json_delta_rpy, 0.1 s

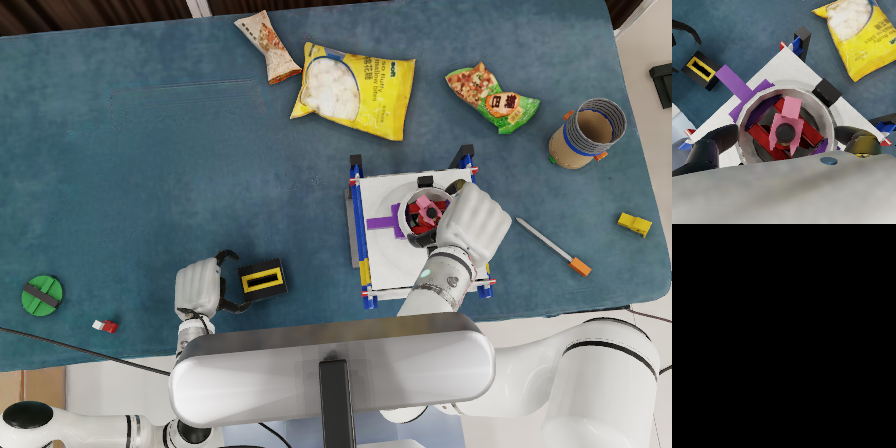R 380 -165 316, 35 36 -86, 70 -72 -2, 82, tips -2 82 136, -11 153 147, -18 69 92, -34 75 80, -50 77 69. L 353 154 57, 11 -63 -77, 98 17 0, 82, tips 2 80 135, 15 151 146, 21 69 88, 37 74 78, 53 78 69. Camera 199 -6 1119, 22 -3 -97, -11 -99 0

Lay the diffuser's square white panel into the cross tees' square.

{"right": {"position": {"x": 0.2, "y": 0.2, "z": -1.8}, "grip": 0.33}, "left": {"grip": 0.85}}
